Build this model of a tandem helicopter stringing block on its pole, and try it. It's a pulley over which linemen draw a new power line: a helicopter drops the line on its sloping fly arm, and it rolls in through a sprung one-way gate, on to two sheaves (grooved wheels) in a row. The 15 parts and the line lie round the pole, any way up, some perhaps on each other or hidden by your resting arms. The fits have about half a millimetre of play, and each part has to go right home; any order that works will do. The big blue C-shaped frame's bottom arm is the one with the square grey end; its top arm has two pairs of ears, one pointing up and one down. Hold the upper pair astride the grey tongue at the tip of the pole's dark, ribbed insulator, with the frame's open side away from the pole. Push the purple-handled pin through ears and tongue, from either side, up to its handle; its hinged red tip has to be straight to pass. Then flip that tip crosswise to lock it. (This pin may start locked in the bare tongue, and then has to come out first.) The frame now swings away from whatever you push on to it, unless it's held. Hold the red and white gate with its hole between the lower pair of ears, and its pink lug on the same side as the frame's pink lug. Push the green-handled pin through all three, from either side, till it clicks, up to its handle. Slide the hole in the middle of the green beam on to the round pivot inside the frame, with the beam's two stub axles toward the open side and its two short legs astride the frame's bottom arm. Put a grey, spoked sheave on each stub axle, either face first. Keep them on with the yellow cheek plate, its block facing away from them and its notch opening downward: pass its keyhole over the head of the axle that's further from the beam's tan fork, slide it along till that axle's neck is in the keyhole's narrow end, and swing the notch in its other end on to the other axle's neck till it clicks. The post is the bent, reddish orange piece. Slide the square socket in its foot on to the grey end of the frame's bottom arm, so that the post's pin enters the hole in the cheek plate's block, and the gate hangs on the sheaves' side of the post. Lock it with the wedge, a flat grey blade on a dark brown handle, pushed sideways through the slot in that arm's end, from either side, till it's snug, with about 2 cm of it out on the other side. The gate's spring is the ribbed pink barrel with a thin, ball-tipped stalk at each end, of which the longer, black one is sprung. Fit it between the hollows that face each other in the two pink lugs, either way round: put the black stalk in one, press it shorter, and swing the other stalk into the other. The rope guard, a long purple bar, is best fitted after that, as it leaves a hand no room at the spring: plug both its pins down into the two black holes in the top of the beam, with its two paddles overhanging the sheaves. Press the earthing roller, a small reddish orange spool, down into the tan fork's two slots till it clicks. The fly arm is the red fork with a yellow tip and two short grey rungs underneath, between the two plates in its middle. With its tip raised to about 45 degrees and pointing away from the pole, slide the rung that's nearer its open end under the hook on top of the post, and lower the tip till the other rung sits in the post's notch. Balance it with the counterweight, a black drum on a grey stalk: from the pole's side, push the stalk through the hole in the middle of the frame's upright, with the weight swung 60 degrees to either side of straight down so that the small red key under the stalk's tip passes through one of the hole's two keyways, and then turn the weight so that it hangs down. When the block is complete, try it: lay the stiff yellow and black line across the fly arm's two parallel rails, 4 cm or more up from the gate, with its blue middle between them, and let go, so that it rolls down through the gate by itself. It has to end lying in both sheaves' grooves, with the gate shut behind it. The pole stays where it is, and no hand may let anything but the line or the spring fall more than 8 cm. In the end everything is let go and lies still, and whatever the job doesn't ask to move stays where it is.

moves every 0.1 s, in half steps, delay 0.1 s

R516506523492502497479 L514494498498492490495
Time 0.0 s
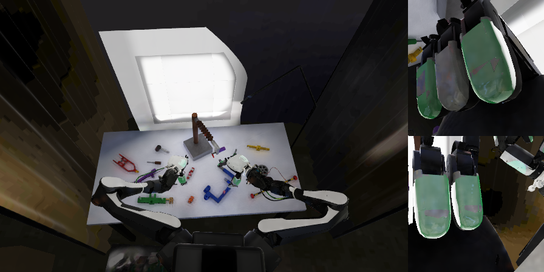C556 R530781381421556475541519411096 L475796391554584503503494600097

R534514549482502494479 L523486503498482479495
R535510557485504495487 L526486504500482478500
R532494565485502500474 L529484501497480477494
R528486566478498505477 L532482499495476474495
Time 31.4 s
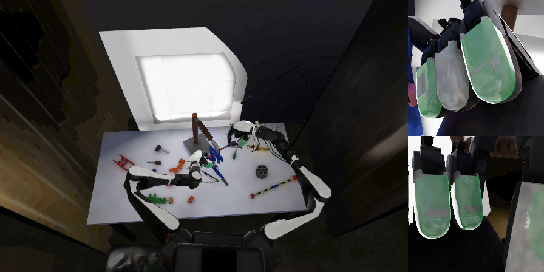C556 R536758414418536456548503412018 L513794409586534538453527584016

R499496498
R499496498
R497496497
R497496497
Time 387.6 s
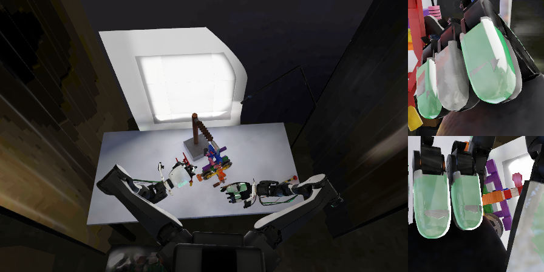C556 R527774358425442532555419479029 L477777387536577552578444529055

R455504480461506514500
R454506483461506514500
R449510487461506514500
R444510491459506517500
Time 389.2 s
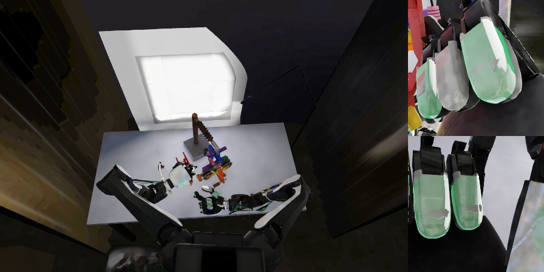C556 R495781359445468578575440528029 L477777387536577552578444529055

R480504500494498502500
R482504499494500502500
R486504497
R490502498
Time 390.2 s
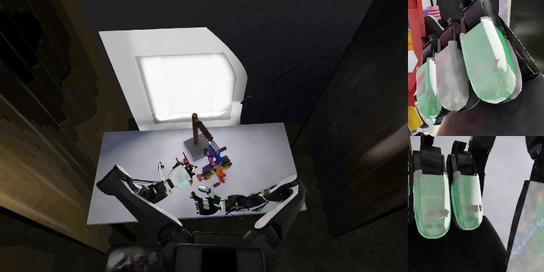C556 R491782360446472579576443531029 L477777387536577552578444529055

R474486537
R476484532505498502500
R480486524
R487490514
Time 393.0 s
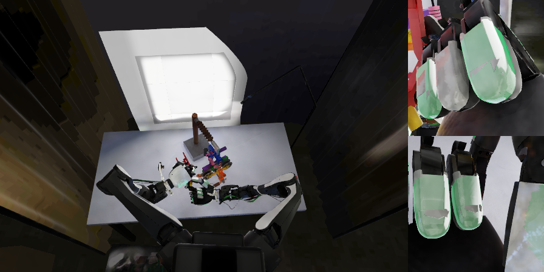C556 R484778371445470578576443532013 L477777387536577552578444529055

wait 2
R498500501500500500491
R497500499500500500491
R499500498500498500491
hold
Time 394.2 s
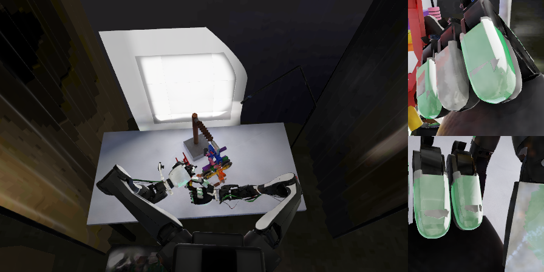C556 R484778371445470578576443532013 L477777387536577552578444529055

hold
L500500500499502498528
L500500500499502498528
L499500498500500500521
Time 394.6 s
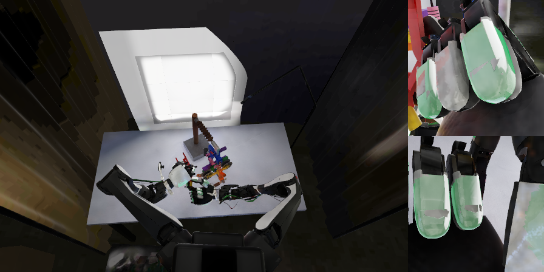C556 R484778371444470578576443532013 L477776387537577552577443529061

L497506499499500503513
L497506499498500501509
L498504501498500501507
L489482485498500501505
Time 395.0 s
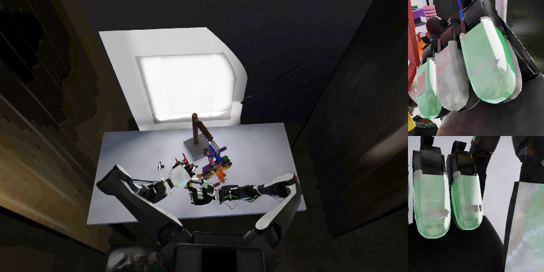C556 R484778371444470578575442532013 L477776387538576552577443528074

L479462470498500501505
L476452469
L478458474
L487476486
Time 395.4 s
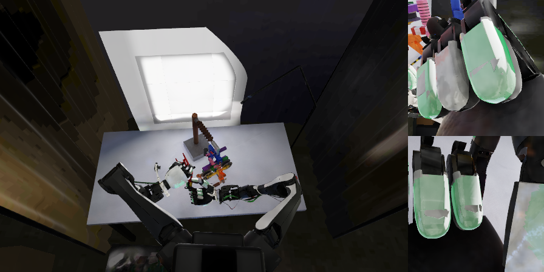C556 R484778371444471578575442532013 L473770383538577552577443529075

L495490493
hold
hold
hold
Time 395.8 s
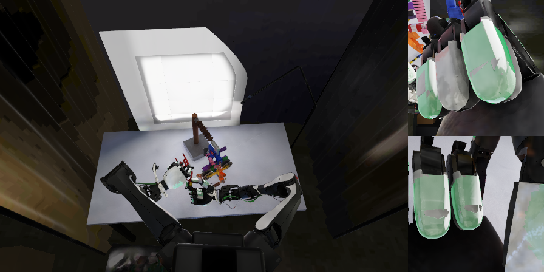C556 R484778371444471578575442532013 L472768382537577552577443529075

hold
R519504477492496506491
R537508454481492510491
R546514444476488510491 L500498500500498500500
R556516448477488507491 L496508517497488499496
R565512453477490507491 L491518534494478500500
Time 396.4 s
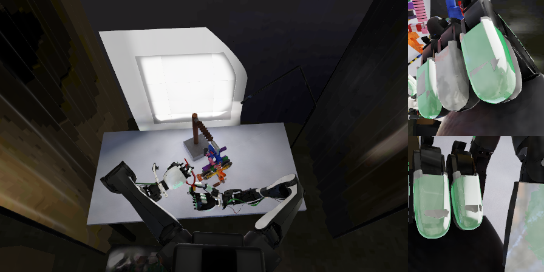C556 R489778363442475577577453543013 L472768382536577552577444530075

R565508458477492507491 L491522541493474499500
R568500465478492505491 L498524531491478495493
R574494469477492503491 L503524527489480494493
R579488471477492503491 L505526526487480495495
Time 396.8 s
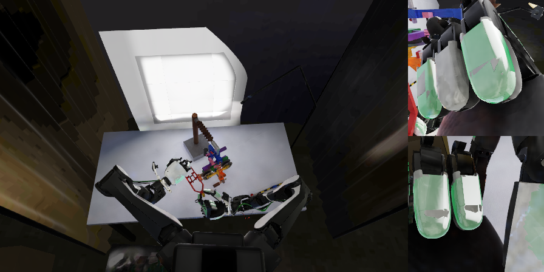C556 R501778355438484577576466555013 L469772389528580554570445546072

R554496484487496501491 L504516516492488497500
R554490490488496498491 L511516511489490494492
R563482491484494498491 L512520512486486493492
R577468487482492499491 L513524516484484492495
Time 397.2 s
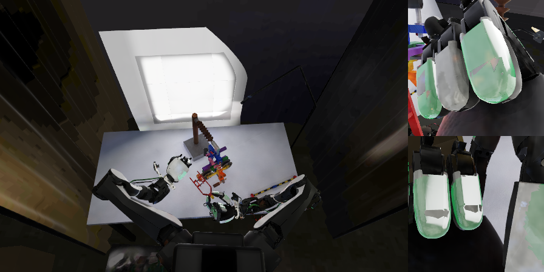C556 R511775352435492575574475562013 L469775393524583550563447557066

R554482495490496498491 L514516507489492494500
R552476500492496492491 L518516506488494492492
R558468499487494490491 L520520507483492490492
R569452499488492492491 L525524507478490490495
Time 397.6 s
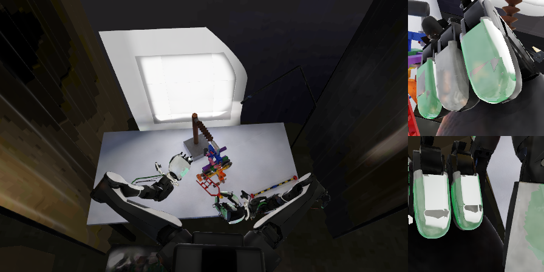C556 R521771350431500572571481568013 L471779395525586544555450567060

R550468505494496492491 L519514505486494493500
R547464508496500484491 L526512500487498490500
R550454509490500481491 L532514499482498488500
R557438511490498481491 L540518496477496488500
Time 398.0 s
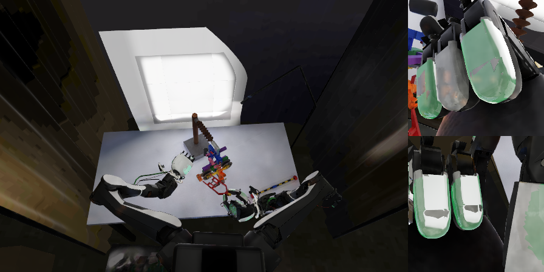C556 R529764350429511569568484572013 L475782395529589535549455575057

R551434524487506475491 L554516490474500485500
R544432533488514472491 L567514485473504481500
R531446526498512479491 L552508489481504486500
R520456533498520486491 L526502495491502493500
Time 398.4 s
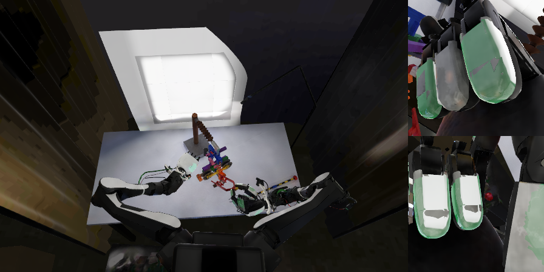C556 R537754353433530568567485573013 L485785393537591520544464582057

R512468538490528487491 L509500501
R509478527493520490491
R503486523494518496491
R501492528488520498491
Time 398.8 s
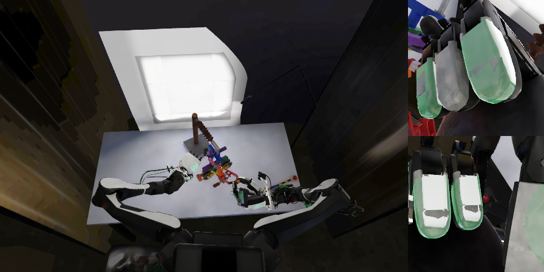C556 R538749359445539574576486564013 L487785393539590517544465583057

R497496525487518501491
R497494514496510500491
R497498512494510500491
R497502514493510503491
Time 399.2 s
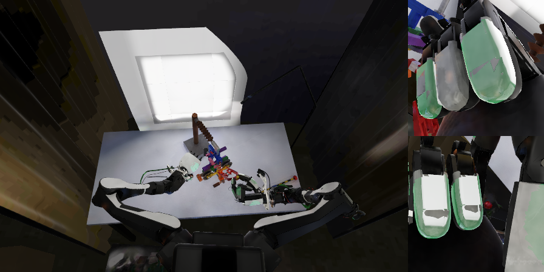C556 R538749363452545576582491557013 L487785393539590517544465583057

R497504514491510504491
R495506513490510502491
R492506512491510504491
R495502509494508502491
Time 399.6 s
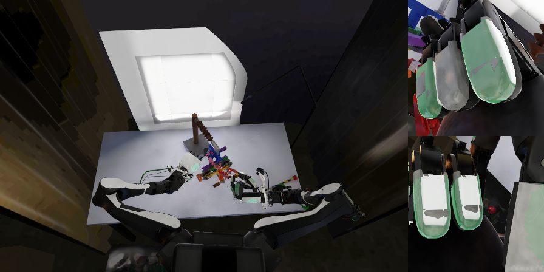C556 R538749366457549576586496551013 L487785393539590517544465583057

R497502503
hold
hold
hold
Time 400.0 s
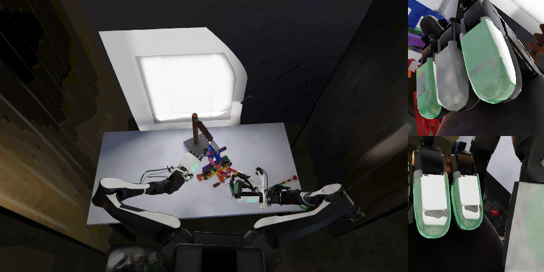C556 R537750366458550576587498549013 L487785393539590517544465583057

hold
R502498504500498500491
R502496504
R495506513
R490518522
R486528528
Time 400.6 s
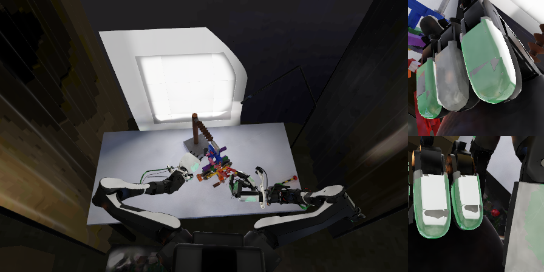C556 R536750367458551575587498550013 L487785393539590517544465583057

R482530525
R487518514
R488518512
R488518514
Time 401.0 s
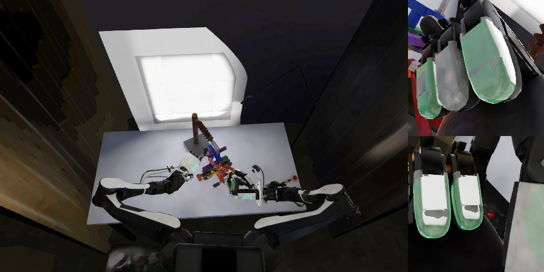C556 R534755371458550575587498549013 L487785393539590517544465583057

R489520515
R491512510
R494512502
R498514501
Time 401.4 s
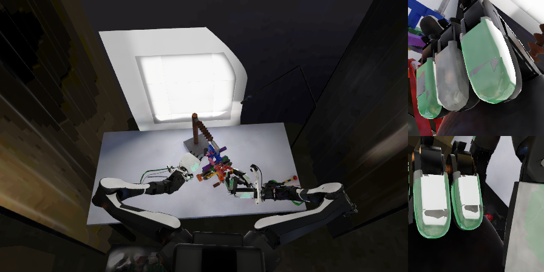C556 R533757374458550576587498550013 L487785393539590517544465583057

R502518499498500501491
R501520497
R501520497
R501516497
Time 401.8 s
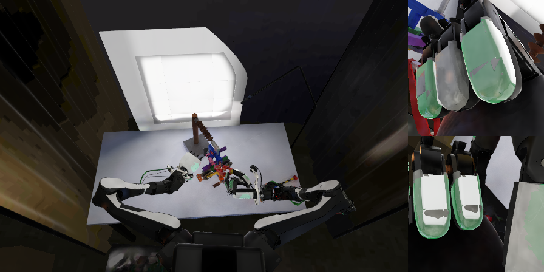C556 R533759374458549576587498549013 L487785393539590517544465583057

R502510499
R500504500
hold
hold
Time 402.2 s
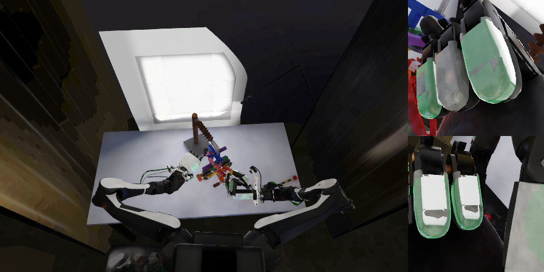C556 R533761373458550575587499550013 L487785393539590517544465583057

hold
R501504497
R500506494499500503491
R499508492
R497510493
R500508496
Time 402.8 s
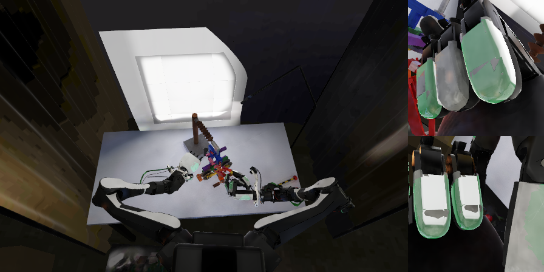C556 R533761373457549576587500550013 L487785393539590517544465583057

R502504499
R503502501
hold
R503502501
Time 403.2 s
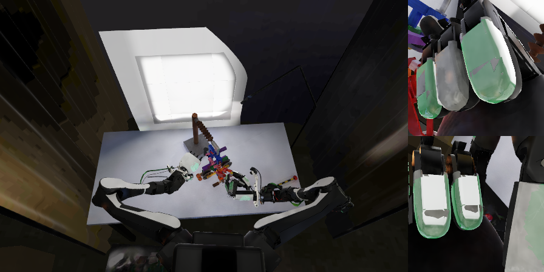C556 R533762373457550575587500550013 L487785393539590517544465583057

hold
R502500499
R503500501
hold
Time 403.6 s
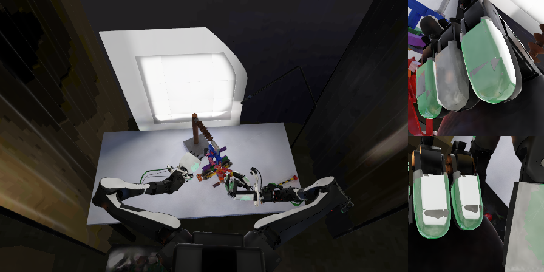C556 R533762373457550575587500550013 L487785393539590517544465583057

R505500502
R504500500
hold
R500502500
